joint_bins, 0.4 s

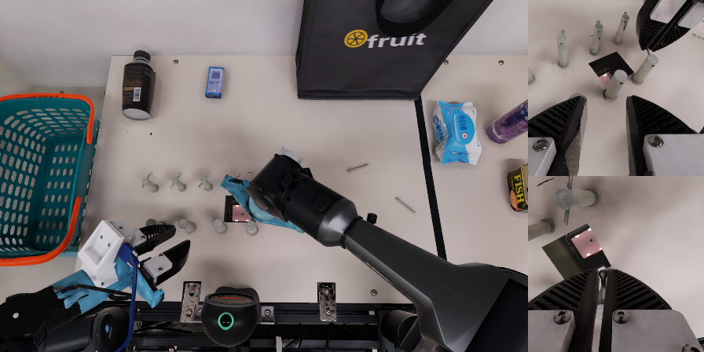R joints 49 100 -71 2 58 78, 220 -8 70, 5 13 -99, -47 -87 -13, 7. L joints 13 37 -10 -61 57 77, 160 142 109, 51 -63 -58, -62 -74 26, 32. Camera 107 -24 691, 29 1 -96, 1 -100 -1

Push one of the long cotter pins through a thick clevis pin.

133 128 129 127 128 133 8 128 128 128 128 128 128 88
